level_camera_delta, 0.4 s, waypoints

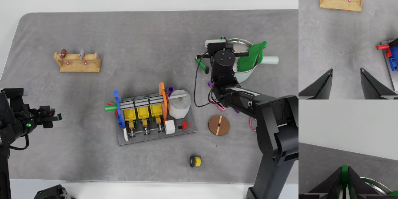R 247 710 554, 22 17 96, 94 -30 -16, 7. L -325 652 259, 10 80 59, 99 -12 0, 33. Camera 866, -3 91 41, 100 3 0

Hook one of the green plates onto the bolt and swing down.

R495480500500499499493 L499500499500500500501
